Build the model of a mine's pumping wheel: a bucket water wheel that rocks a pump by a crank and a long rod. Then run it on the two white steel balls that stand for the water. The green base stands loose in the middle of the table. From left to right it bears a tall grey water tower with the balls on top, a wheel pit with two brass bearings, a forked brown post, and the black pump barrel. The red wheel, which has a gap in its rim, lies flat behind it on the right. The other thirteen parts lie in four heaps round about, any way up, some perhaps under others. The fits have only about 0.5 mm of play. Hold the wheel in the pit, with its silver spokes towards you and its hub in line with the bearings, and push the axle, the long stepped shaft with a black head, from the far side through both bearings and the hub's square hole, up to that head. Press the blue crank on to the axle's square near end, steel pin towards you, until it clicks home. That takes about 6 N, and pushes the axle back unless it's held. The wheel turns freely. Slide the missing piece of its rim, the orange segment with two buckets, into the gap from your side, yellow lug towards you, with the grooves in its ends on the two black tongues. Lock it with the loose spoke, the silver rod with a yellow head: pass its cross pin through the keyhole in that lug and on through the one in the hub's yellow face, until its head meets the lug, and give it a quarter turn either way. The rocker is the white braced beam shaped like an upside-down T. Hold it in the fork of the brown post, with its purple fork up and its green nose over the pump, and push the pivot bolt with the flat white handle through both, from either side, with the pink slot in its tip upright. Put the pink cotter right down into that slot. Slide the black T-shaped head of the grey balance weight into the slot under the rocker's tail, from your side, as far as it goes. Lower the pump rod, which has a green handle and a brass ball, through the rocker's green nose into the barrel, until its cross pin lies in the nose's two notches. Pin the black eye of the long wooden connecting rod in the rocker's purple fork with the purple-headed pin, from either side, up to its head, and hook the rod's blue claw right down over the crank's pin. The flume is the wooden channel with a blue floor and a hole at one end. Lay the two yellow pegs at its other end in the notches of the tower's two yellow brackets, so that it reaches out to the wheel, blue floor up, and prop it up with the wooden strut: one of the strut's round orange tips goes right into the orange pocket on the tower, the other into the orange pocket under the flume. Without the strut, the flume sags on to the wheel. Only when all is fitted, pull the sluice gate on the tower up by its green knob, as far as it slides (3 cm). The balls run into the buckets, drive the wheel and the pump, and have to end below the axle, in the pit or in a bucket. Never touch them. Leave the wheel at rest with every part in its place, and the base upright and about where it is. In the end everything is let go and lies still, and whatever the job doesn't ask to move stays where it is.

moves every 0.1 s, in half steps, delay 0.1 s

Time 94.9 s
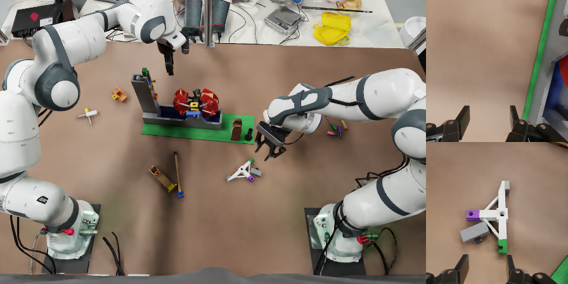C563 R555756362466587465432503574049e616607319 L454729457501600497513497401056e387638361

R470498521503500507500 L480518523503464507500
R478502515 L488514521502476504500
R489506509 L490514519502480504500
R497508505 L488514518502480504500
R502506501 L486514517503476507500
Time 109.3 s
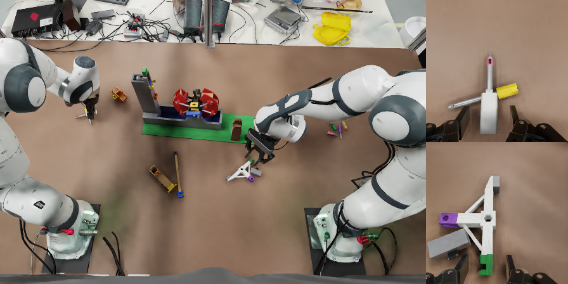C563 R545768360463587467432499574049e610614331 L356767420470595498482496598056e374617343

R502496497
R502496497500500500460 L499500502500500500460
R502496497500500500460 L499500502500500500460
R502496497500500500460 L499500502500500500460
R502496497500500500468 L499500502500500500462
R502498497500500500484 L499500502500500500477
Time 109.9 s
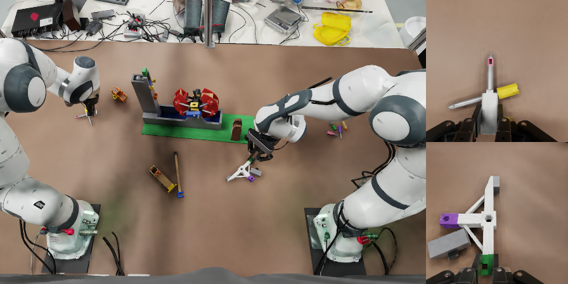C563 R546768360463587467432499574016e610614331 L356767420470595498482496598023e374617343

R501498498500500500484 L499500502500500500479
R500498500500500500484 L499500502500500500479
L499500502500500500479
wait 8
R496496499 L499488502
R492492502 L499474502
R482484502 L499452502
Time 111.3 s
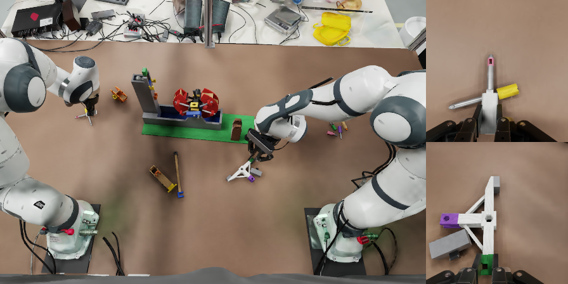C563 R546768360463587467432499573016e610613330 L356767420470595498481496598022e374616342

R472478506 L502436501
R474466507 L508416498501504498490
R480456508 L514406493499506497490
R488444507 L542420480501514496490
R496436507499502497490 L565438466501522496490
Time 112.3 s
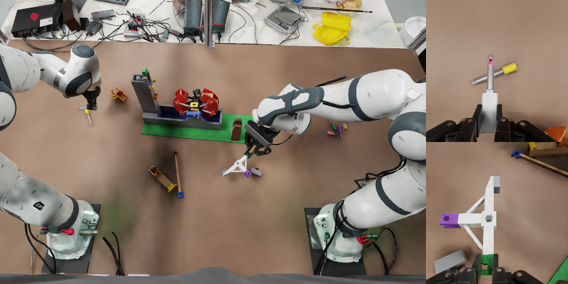C563 R540752360460585466434499575016e613608319 L368747416472596502494496600022e370607325

R515464522486512493490 L566482462499524497490
R510466528484516495490 L569480461502526497490
R506468530480518494490 L571478458502528497490
R507466533477520492490 L580478455502532497490
R506476530481516492490 L565482464502526497490
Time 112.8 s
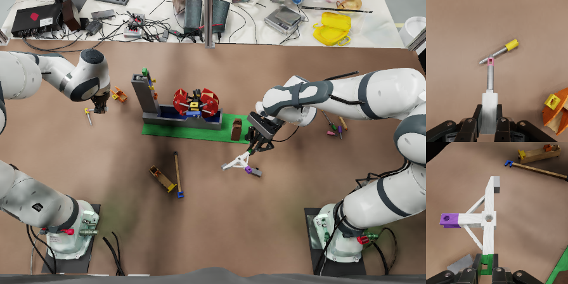C563 R541745361458582460442510581016e616607316 L381744410474596507509496599022e369605318

R506476535479516491490 L569482461502526497490
R505476532477518492490 L571482461502528497490
R506474535473520490490 L575482459502528497490
R506470542467524488490 L585482455504530498490
R507468548463526487490 L587480455504532498490
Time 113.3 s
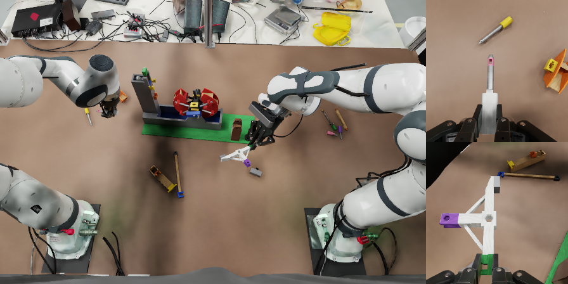C563 R542737364455577454452523585016e617607318 L394740404477597511525494597022e369604312

R505470551458528484490 L591480452504534498490
R504476555456528483490 L591480452504534498490
R504494548467520485490 L565486464501524498490
R502502547467518485490 L564488465503524499490
R504504545465518484490 L568488463503526499490
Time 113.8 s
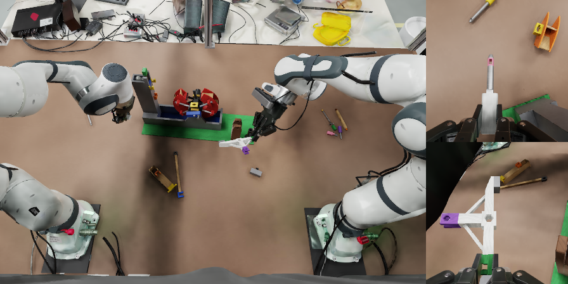C563 R542728368451568446469544584016e618608321 L410737398480596517541492591022e369603307

R504506541468514486490 L564490465501524498490
R505504547467514485490 L574488460503528499490
R507504548465514484490 L578488458503530499490
R508506546468514484490 L578488458503528499490
R507508548466514482490 L584488457503530499490
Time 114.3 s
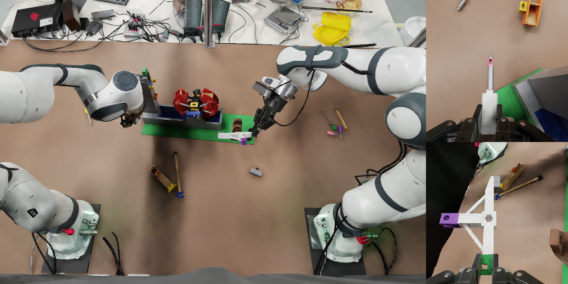C563 R542723372448560439481561577016e618610327 L422735392483596521554491584022e370603305

R508510546464514481490 L588486457504532501490
R508512546466512482490 L587486462504530501490
R508514546466512482490 L591486464504532501490
R508516546467512481490 L594486466506532502490
R508516546467510481490 L597488466506534502490
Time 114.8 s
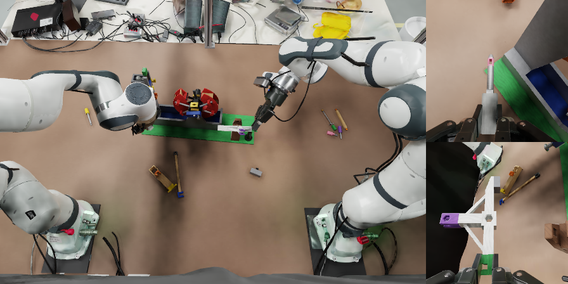C563 R542719375447551433493576564016e619613334 L437733384486595526568490572022e371603303

R507522540474508485490 L577494474504526501490
R507522540474506485490 L580498474503526502490
R509522542471508483490 L585502472502526504490
R507520543467508481490 L597504468504530505490
R507524540474508485490 L584510474502524504490
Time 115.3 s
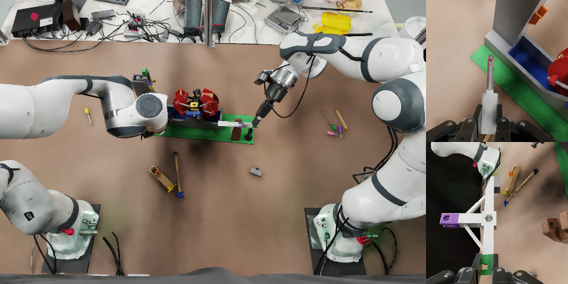C563 R542717378446544428502586551016e619617340 L449729378490594533579487560022e373603301

R509526542474506485490 L591514471501524506490
R507528540471508483490 L594516471501526506490
R506524542467508481490 L606516467503528507490
R504526541474506485490 L590518473501524506490
R504528541472506484490 L592520470501524506490
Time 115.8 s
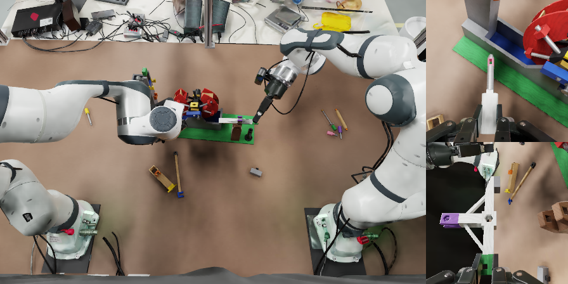C563 R543716381446537424511592537016e619621345 L463728372493592538588488546022e377604303

R503528543471508483490 L596520467501524506490
R503528543467508481490 L605520464503528507490
R502530540474508485490 L590520469501522506490
R501530542471506486490 L594522466501522506490
R501530542469508485490 L597522466503524507490
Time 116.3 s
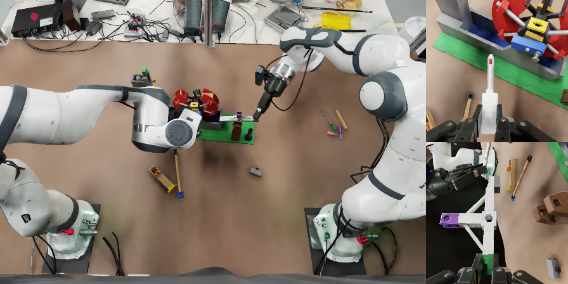C563 R543715384447530421520595523016e619625351 L476727367496591542594489532022e383605306

R500530543466508482490 L607522461504528508490
R500532540474506485490 L590524466501522506490
R500538540476506486490 L594526464501522506490
R499542538476506486490 L596528463502524508490
R499544538472506484490 L606528460503526509490
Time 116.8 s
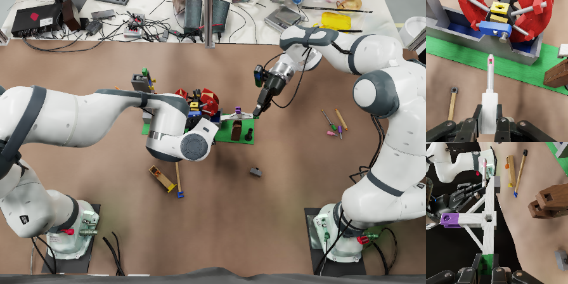C563 R543715387447523419528596509016e619631356 L489727361500589546598491518022e389607309

R500542533477506487490 L591528464502522508490
R499548531482504491490 L594532464502522508490
R500552526487504494490 L588532465502522508490
R501552524491502496490 L587532466502522508490
R500550522493502496490 L580532466502520508490
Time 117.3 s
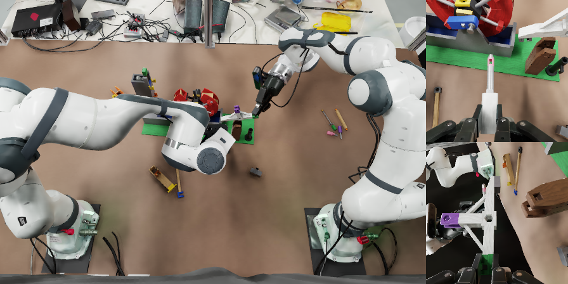C563 R543717389447519418532595501016e619635359 L502727356502587550600495505022e397610312

R500546522493502496490 L564530473500516507490
R501546520493502496490 L556530477499514504490
R501546520495502497490 L550530478499512504490
R502548518495502497490 L547528480499512504490
R502548518495502497490 L543528478498510506490
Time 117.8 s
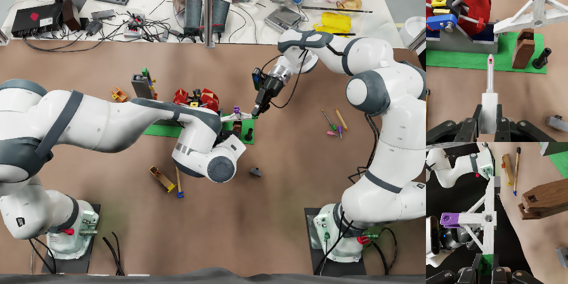C563 R543719389446518417532595500016e618637361 L509728353504586552600497497022e402613314

R502550518496502495490 L544530476498510506490
R502550518496502495490 L543530478499510504490
R501550520 L543530478499510504490
R501550520 L539532478498508503490
R501550520 L532530480498508503490
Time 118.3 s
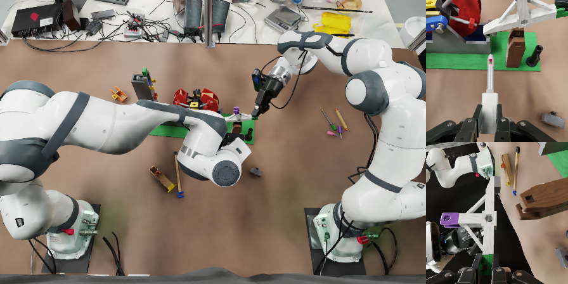C563 R543720389446517417532595499016e618638361 L513728352505585553600499493022e405615314

R502548518 L528530483498506503490
R502548518 L524528485498506503490
R502544516 L523528484498504503490
R502536511 L523528484496504502490
R502524504 L523528484496504502490
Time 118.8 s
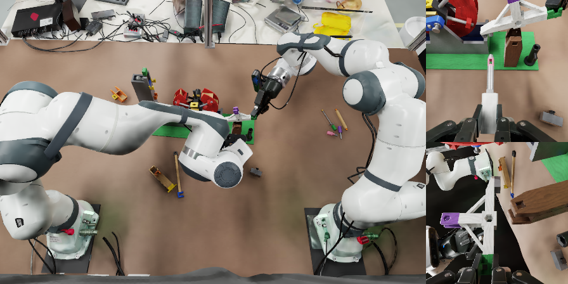C563 R543724391445517418532595498016e618640363 L514728352505585553600499492022e406616315

R503510499 L520526487
L514520493
R502492497 L508512498
R501490496
R502492494 L498494503
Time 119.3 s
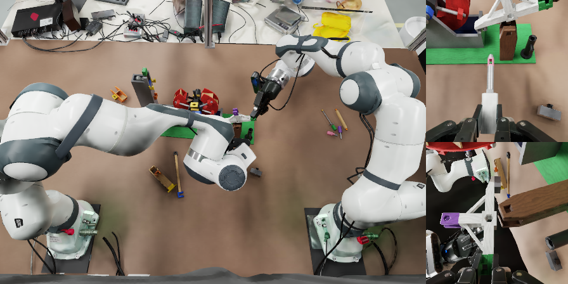C563 R543727393446517418534594497016e618643365 L517733349505586551600500491022e409618316

R500492493 L496490502
R502494494 L494492501
R502494494 L493492503
R503494495 L492494502
R503496495 L492494502
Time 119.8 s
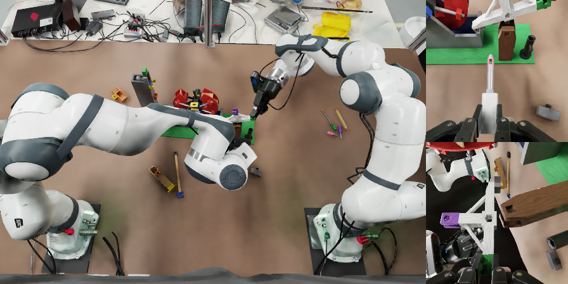C563 R543726393446517417534594498016e618643365 L518733350505586551600500490022e409618316

R503498492 L493494500
R503500492 L493494500
R503500495 L493494500
L493496500
L493500500
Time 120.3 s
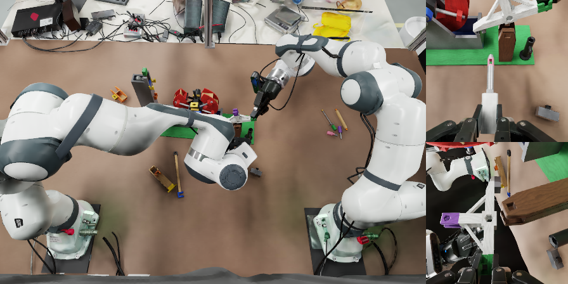C563 R543726391447517417534594497016e618642364 L518732350505586551600500491022e409618316

L494502498
L497504498
L498502499
hold
hold
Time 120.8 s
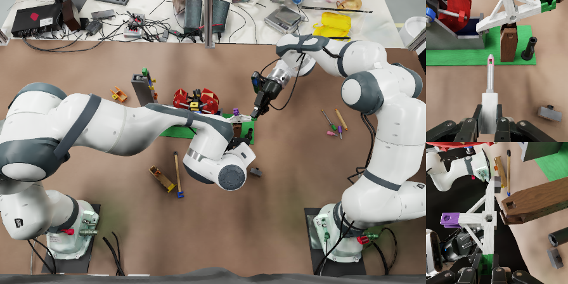C563 R544726392446517417534594497016e618642364 L517732350505585552600500491022e408617315

hold
R497506501
R496510499501502503490
R496512499
R496516499
R496512499
R494510501
R496508502
R496506502
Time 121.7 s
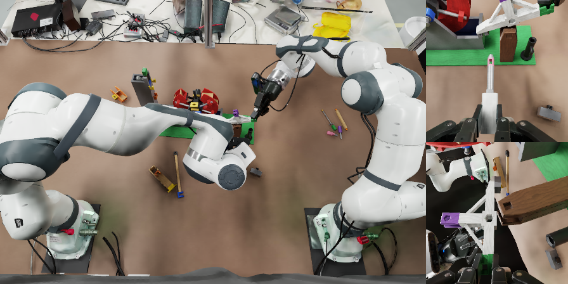C563 R544727391446518418535594497016e618642364 L517732350505585552600500490022e408617315

R496506502
R496506502
R496506502
R496506502
R496504502
R496504502
R495502504
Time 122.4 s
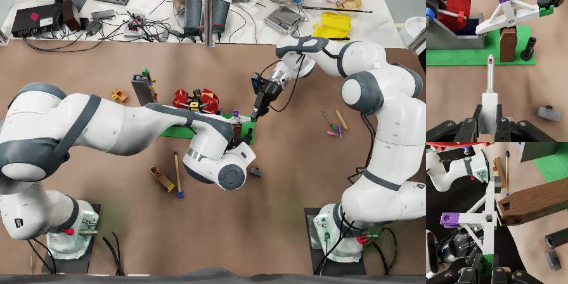C563 R544728391446518418534594498016e618642364 L517732350505585552600500490022e408617315

R495502504
R497500505
R497498505
R498498506
R498498506
R498498506
R498498503
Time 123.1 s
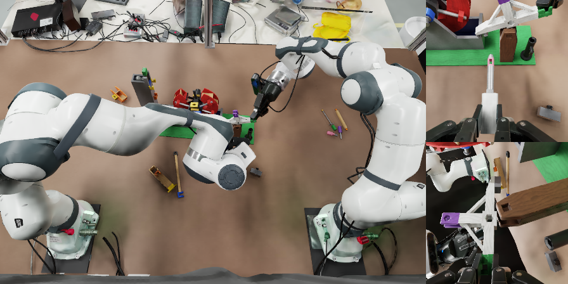C563 R543728391445517418533594497016e618642364 L517732350505585552600500490022e408617315

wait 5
R501500498
R501502498
R501504498
R501506498
R501510498
R500512500
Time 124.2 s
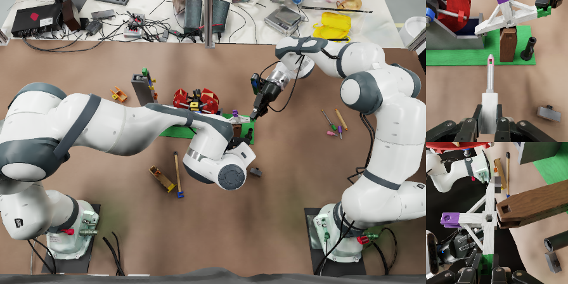C563 R543728391445517418533594497016e618643365 L517732350505585552600500490022e408617315

R502514501
R500516500
R502518501
R502520501
R502520501
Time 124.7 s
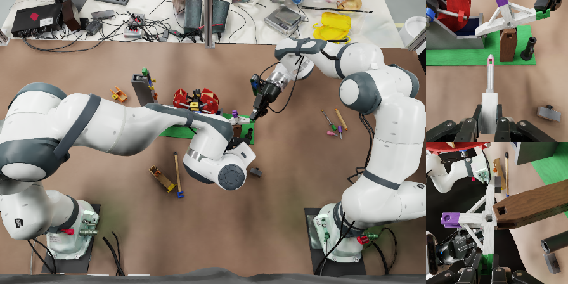C563 R543730391445516418533594496016e618644366 L517732350505586552600500490022e408617315

R502520501
R502520501
R503520499
R503520499
R503522499
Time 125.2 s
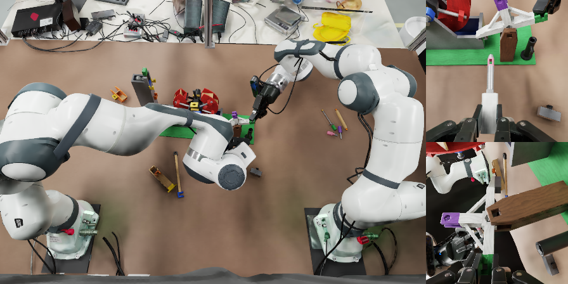C563 R543732392445515418533594495016e618646366 L517732350505586551600500491022e408617315

R503518499
R503516499
R503512499
R503510499
R504510501
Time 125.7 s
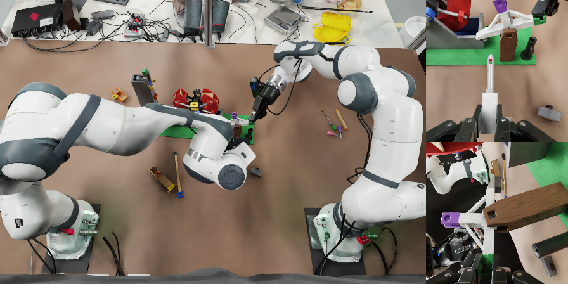C563 R542734392444515418533594495016e618647367 L517732350505586551600500491022e408617315

R504510501
R504508501
R504504501
hold
hold
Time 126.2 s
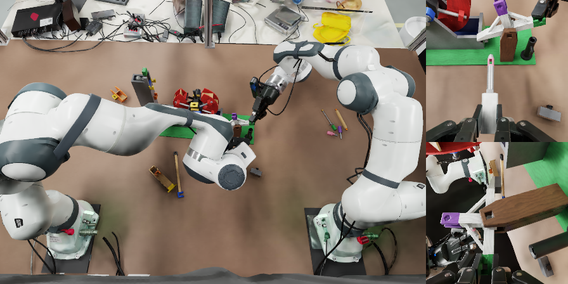C563 R543735392445517418533594497016e618647367 L517732350505586551600500491022e408617315

hold
hold
R500500500500502500526 L519518515
R500500500500502500526 L540534531497500501490
R500500500500502500526 L546540535
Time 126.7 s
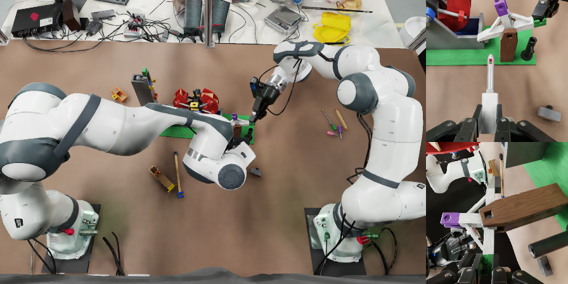C563 R543735392445517418533594497021e618647367 L517732350505586551600500491022e409618316

R501498498499500502517 L560548544
R502496497 L569554548497502501490
R505494503 L562546548
R507492507 L552534549
R512492515 L540522548
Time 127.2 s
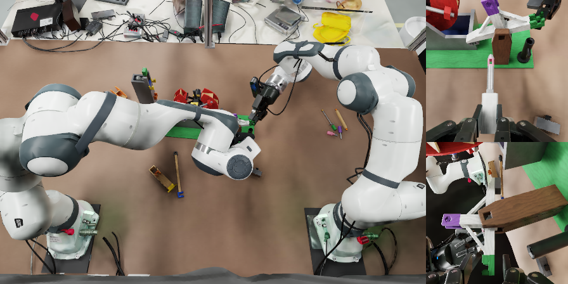C563 R543735392445517418533594498042e618647367 L523739357504587549600500492022e414623320

R516490520 L531512547
R521490523 L526506536
R524490525 L521506526
R528490533 L519506518
R531490540494496498500 L519508515
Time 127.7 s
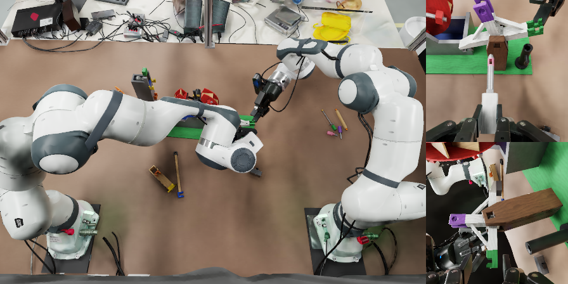C563 R546734396444518419532595499042e620648368 L525740361504587548600500492022e417626322

R533486541504498505500 L519508515
R533480541512500510500 L519508515
R523478523525500521500 L517506514
R517474504532498528500 L513506509
R508474488538498530500 L508504506
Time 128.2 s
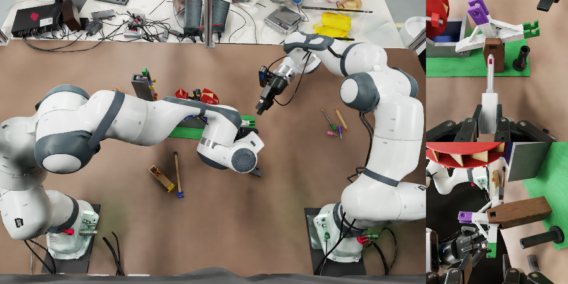C563 R551732404442520421525597506042e623649369 L526741363505587549600500491022e418627323

R503474478543500529500
R503474471545500527500
R504476464546500525500 L498494496
R508480462546500525512 L495494497
R508484462546500525512 L494496498
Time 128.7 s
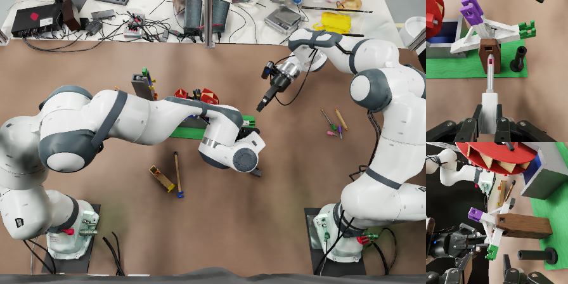C563 R551730405437528427505595532042e626641365 L528741363505587549599500490022e418628324

R508488462546500525512 L493496500
R505490463546500525500 L493496500
R504492464546500525500 L493496500
R502494468546500525500 L493496500
R499496468546500525500 L494496498
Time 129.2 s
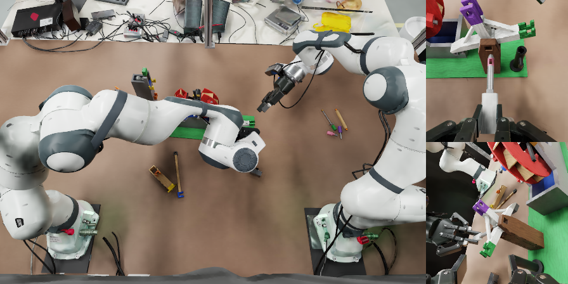C563 R553730402434538435488580559054e628632357 L528741363505587549599500490022e418628324

R499498468547500524500e495440439 L496496499
R501502469548498522500e495442439 L496496499
R501504469548498522500 L496496499
R503506471549498520500 L496496499
R503510471547496519500 L496496499
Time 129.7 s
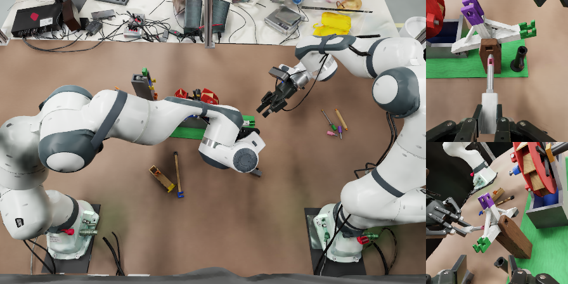C563 R553733400430545445473555579054e628625351 L528741363505587550600500490022e418628324

R503514471548496518500 L496498499
R502516472548496518500 L497500498
R502516472547496516500 L497502498
R503514473542496513500 L497502498
R505510474534498510500
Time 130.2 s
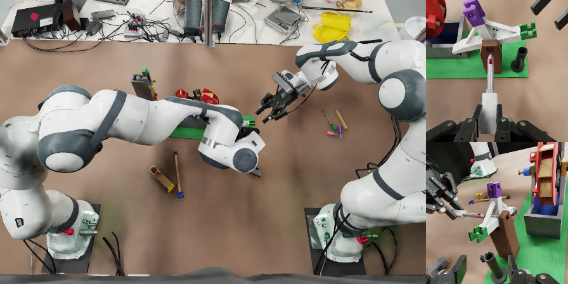C563 R553739398427552455463525589054e627620346 L527741363505587550600500490022e418628324

R504500479523500505500
R505498482520502506500
R504498483520502506500
R504502483523500505500
R503504481523500505500
